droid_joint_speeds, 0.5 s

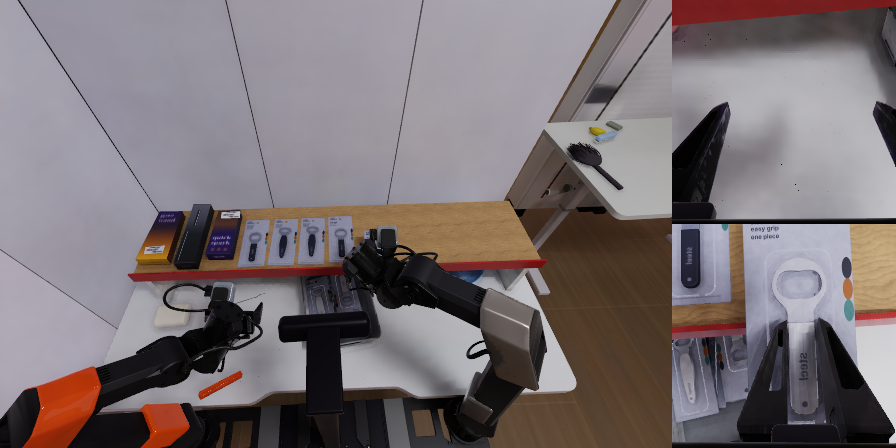R joints 53 96 -92 52 -41 46, 293 -134 214, 75 -7 -65, -9 -100 0, 18. L joints -52 68 -37 9 38 -27, 238 209 139, 81 -8 -58, -10 -100 0, 92. Camera -106 -14 840, 64 -2 -77, -5 -100 -1

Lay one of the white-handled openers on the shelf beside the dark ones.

[-0.35, 0.35, -0.46, -0.06, 0.31, -0.38, 1.00, 0.00, 0.00, 0.00, 0.00, 0.00, 0.00, 0.00]
